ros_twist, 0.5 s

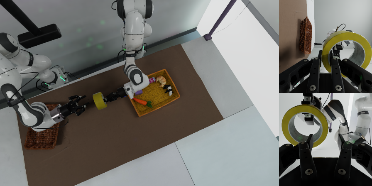R 425 -109 292, -13 99 -1, -99 -13 -1, 51. L 463 -10 241, 8 -100 -1, 2 -1 100, 20. Camera 767 131 1204, -26 11 -96, 38 92 0

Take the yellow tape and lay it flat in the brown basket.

right_twist: {linear: {x: 0.001, y: 0.000, z: 0.001}, angular: {x: 0.00, y: 0.00, z: 0.00}}
right_gripper: {position: 0.050}
left_twist: {linear: {x: 0.000, y: 0.000, z: -0.001}, angular: {x: 0.00, y: -0.01, z: 0.00}}
left_gripper: {position: 0.000}
